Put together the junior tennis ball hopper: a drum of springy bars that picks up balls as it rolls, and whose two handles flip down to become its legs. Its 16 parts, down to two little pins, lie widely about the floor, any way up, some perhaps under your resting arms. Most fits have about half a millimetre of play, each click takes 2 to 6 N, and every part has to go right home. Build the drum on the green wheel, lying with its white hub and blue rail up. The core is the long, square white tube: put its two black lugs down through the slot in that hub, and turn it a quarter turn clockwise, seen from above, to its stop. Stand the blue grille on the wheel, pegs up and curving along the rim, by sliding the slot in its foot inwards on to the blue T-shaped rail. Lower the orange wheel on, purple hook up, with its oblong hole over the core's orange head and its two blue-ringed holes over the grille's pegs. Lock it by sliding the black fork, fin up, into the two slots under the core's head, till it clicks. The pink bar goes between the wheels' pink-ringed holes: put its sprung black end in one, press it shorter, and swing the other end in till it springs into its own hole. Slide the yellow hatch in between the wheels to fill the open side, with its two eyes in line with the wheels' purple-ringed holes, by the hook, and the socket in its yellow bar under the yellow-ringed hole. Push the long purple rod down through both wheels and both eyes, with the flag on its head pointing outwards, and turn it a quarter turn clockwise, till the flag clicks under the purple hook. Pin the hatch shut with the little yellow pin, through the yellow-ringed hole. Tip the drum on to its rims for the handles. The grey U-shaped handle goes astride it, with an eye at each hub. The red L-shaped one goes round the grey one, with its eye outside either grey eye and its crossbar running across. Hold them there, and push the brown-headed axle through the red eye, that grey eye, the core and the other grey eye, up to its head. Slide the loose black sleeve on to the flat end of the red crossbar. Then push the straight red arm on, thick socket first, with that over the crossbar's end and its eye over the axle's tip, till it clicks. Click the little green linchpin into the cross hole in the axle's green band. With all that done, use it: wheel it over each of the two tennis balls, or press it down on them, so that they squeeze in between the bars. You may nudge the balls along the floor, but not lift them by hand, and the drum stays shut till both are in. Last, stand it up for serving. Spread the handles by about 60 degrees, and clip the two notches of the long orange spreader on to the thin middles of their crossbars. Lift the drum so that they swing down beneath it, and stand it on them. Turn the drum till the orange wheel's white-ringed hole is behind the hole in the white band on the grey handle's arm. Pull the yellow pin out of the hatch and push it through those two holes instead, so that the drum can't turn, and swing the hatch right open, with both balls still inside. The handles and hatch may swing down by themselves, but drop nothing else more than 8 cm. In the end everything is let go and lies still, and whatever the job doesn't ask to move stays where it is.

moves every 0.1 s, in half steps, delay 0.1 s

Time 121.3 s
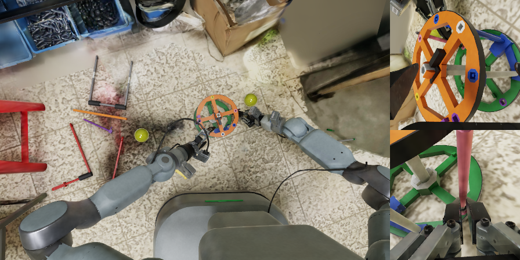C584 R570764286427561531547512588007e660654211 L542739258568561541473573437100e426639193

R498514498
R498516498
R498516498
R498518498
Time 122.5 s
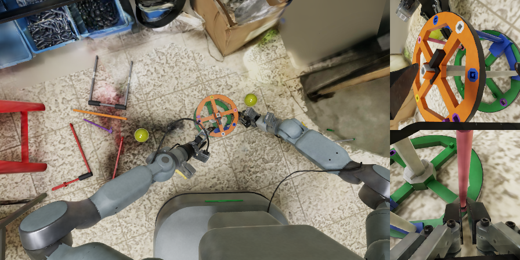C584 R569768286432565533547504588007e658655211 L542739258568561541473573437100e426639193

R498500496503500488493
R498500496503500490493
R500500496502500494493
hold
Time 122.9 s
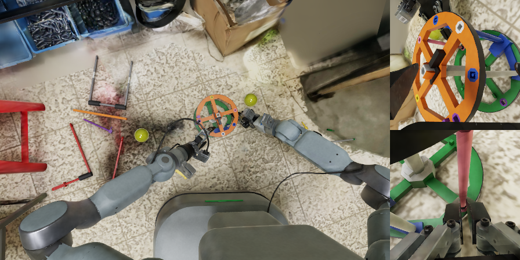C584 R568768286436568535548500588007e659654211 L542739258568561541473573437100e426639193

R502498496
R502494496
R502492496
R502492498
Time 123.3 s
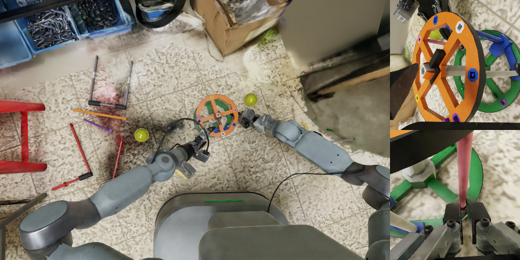C584 R568767286436569535548499588007e660653211 L542739258568561541473573437100e426639193

R502494500
hold
hold
hold
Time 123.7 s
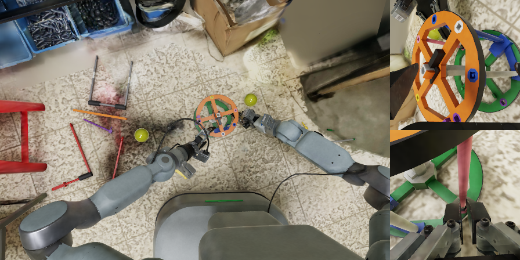C584 R568766286436569535547499588008e661653211 L542739258568561541473573437100e426639193

R502500500500500498514
R502500500500500498513
R500500500500500500510
hold
hold
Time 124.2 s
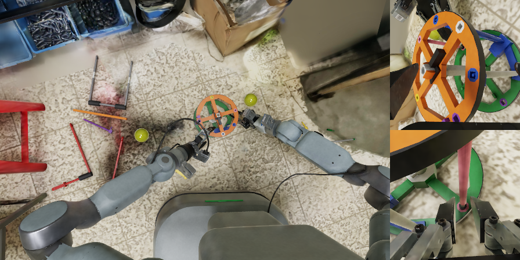C584 R569767285437569535547499588019e661653211 L542739258568561541473573437100e425639193

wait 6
R510490495 L445492506489488511500
R519478489 L393486509476474520500
R527470486 L370476514474470522500
R525468484 L383470513474474520500
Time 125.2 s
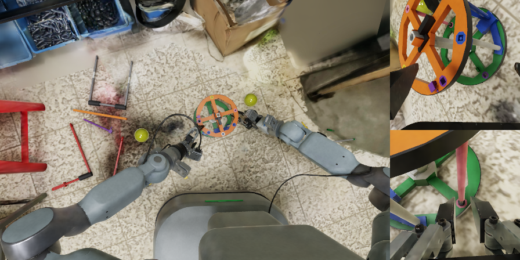C584 R572763284437569535547499588019e665649209 L524738259554574540476559423100e420629190

R528438476500494502531 L379472512474474518500
R533410469498488502531 L378472516475472516500
R531386468500484504521 L374474516475472512500
R521372470500480506505e555428466 L376472518477472508500
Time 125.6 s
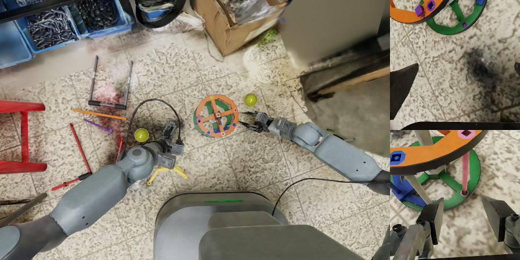C584 R579751279435569530542500591047e674640205 L501734259539586533486541410100e415617187

R505382460500476504500e543440469 L368478517477472506500
R491394459500474504500 L368478517478474504500
R459416438498466506500 L364478519480474502500
R441428435500462506500 L366478519480474500500
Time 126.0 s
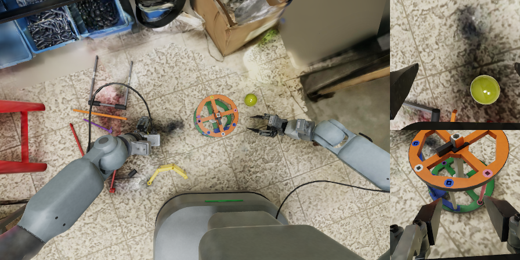C584 R578727268427567514522503598049e681629201 L473729262531592522506521403100e413605183

R420454423500460504500 L362480517482474497500
R410476421502460502500 L362478519484474495500
R400492416500458502500 L356480515487476493500
R402504420500458502500e457556537 L360480517489478491500
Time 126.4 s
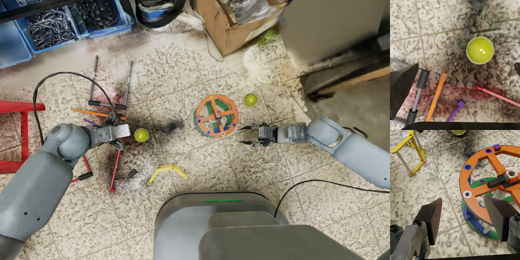C584 R563721254425566495496503600049e679630205 L451725263533593515522508403100e412601181

R403522428502462500500e445568538 L354480514489480491500
R405536436502468500500 L358478519491480487500
R408552442502472500500 L411488513496486494500e504528504
R410562451502476498500 L459498509500494502500e502516496
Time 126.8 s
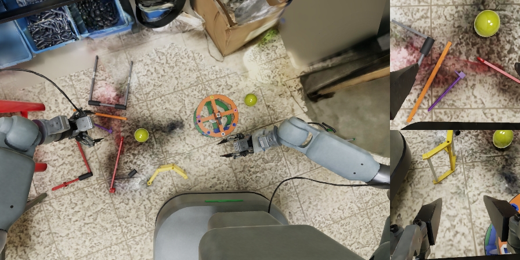C584 R543727239429566476469501595049e667643214 L426721266540591513534499406100e412602182

R413572461502480496500
R412580469502482496500
R414588473500484496500e396564520 L496500498
R414590475500486496500e391560513
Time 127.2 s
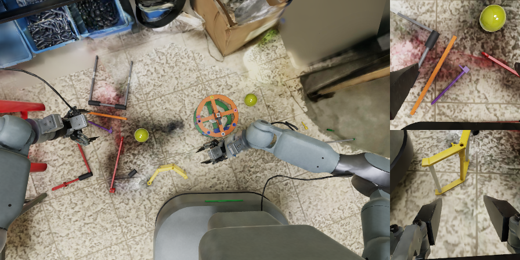C584 R523741231434568467454499589049e649655223 L424721266540591514535499406100e412604182

R418588473500488498500
R424586474502488496500
R455564480500494496500
R479538486
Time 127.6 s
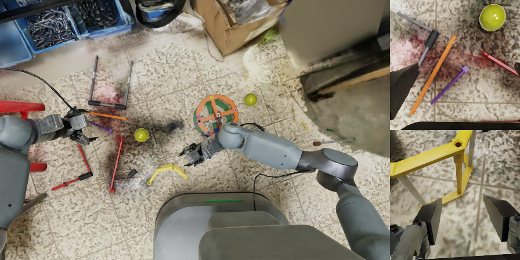C584 R506757226438569462446498584049e628665225 L424721266540591513535498406100e412604182

R496526496
R491516491
R495508494
R500506496
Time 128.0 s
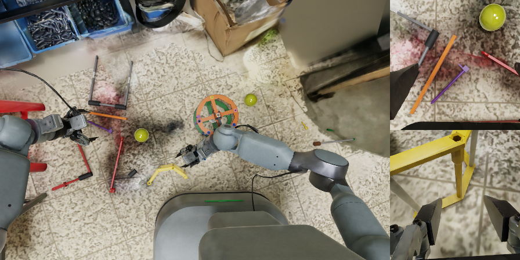C584 R503761224439569462446499584049e623667224 L423721266539591513535498406100e412604182

hold
hold
hold
hold
R489516491500500500471
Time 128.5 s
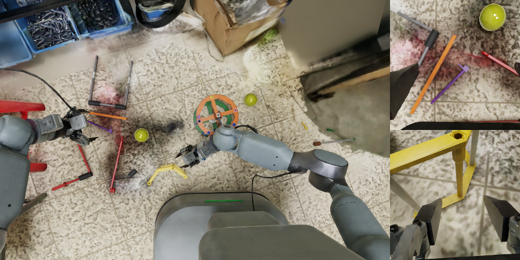C584 R503762224439569462446499584049e622667224 L423721266539591513535498406100e412604182

R479526484500500500471
R480528480500500500480
R487526487500502500495
R493518491
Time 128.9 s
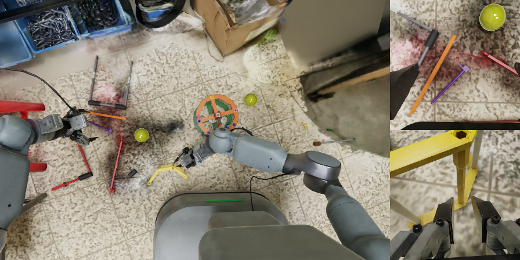C584 R500766221438569462446498584021e619669223 L423721266539591513535498406100e412604182

R493514493
R490512495
R493512493
R495512494
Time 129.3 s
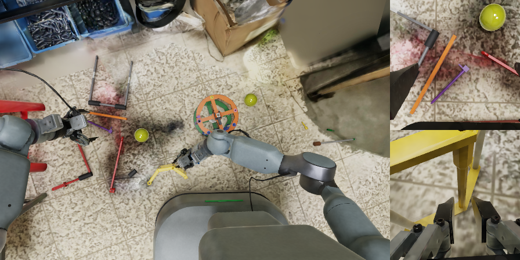C584 R498769220438569462447499585021e616670222 L423721266539591513535498406100e412604182

R493512493
R492510495
R496506498500500500479
R498504500500500500479
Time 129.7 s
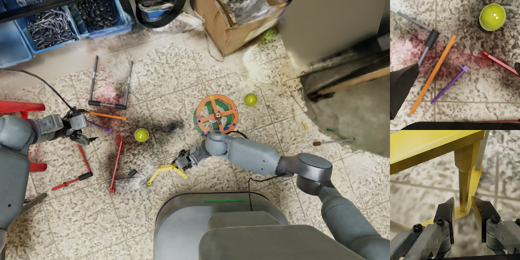C584 R496771219438569462447499585011e614670221 L423721266539591513535498406100e412604182

R500502500500500500489
R500502498500500500493
R502502498500500500493
R502502500500500498493
R502490500 L530452506513490485460
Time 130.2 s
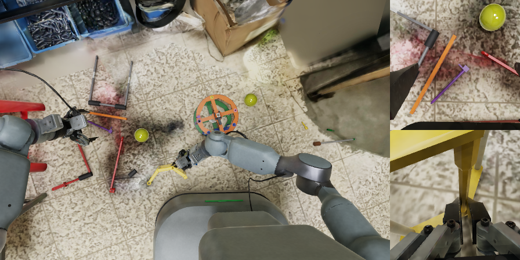C584 R496771219438569462447499585008e614670221 L423721266539591513535498406100e412600180

R502476500 L559404511524480472460
R500466500 L564390503526480470460
R496460502 L578398498527482466463
R522462504499496508493 L583406497525480466476
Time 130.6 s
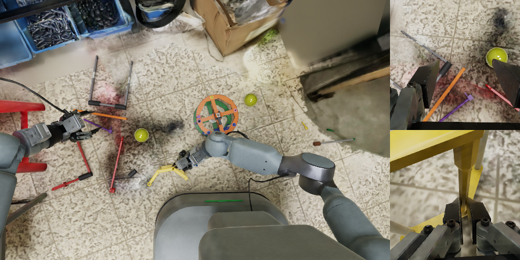C584 R497767218439570462447499585008e617670222 L434701270553577536549507413053e412587175

R550464506499494512493 L584410501523478466487
R595480512497490514493 L594424502519472461500
R616482509496486522493 L598436504513466459500
R629490516498486520493 L606448505512466457500
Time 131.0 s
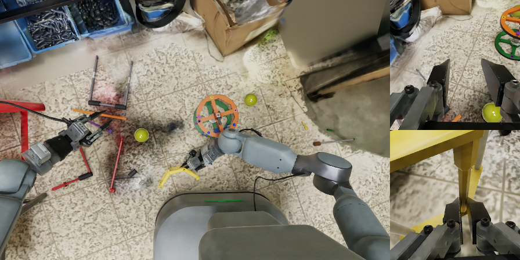C584 R510761218435563457441495581008e629666221 L449683272560554560568506427035e415573171

R629492516498486520493 L610450509512464457500
R620488526499502512493e577478466 L614466507499462458500
R624490536498518502493e588474451 L622476508487462459500
R618480536498524502493 L628484510481462462500
